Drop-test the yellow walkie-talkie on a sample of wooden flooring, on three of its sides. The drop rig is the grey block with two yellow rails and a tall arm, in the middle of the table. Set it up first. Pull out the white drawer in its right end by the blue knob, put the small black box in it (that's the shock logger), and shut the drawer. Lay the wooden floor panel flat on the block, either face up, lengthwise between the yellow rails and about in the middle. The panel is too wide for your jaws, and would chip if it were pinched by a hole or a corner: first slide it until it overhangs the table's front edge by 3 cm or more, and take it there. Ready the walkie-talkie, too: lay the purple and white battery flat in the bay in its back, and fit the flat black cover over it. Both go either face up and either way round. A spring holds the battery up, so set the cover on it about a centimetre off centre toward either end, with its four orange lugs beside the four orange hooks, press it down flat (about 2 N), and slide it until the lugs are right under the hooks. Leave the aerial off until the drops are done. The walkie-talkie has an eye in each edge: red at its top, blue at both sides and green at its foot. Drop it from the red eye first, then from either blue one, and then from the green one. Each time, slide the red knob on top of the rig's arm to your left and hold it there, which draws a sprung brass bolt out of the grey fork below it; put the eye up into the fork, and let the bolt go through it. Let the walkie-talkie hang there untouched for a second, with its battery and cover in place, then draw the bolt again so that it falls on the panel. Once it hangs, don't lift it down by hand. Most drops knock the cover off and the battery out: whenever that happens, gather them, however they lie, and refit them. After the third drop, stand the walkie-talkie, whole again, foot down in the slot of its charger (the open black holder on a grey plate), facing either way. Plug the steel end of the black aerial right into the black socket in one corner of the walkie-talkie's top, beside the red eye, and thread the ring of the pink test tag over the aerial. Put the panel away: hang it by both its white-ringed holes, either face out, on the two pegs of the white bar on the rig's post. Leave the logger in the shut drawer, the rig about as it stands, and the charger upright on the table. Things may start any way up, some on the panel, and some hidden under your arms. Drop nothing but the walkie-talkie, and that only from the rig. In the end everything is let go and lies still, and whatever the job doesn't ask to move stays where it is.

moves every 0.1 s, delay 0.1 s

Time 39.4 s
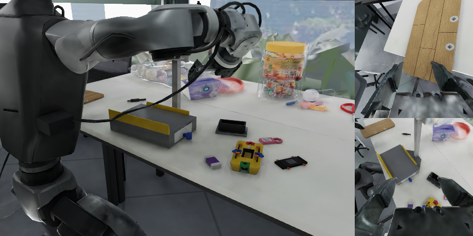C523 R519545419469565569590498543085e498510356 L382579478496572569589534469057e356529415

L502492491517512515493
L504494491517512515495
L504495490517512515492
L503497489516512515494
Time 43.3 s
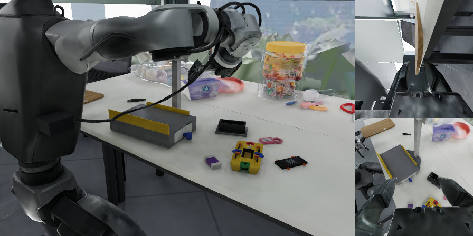C523 R519545419469565569590498543085e498510356 L381589473507500600502600500030e364546413

L496502512
L496501507
L497501507
L497501508
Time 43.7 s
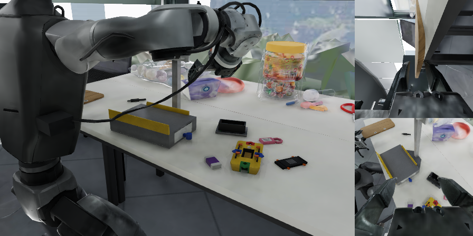C523 R519545419469565569590498543085e498510356 L381589476507500600502600500030e364547415

L498500510
L497500510
L498500507
L497500504
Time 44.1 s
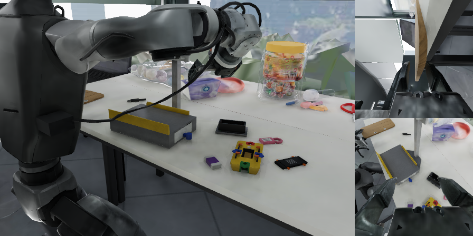C523 R519545419469565569590498543085e498510356 L381589478507500600502600500030e364547416

L497501503
L497501502499499500470
L497500502499499500470
L497500502499499500485
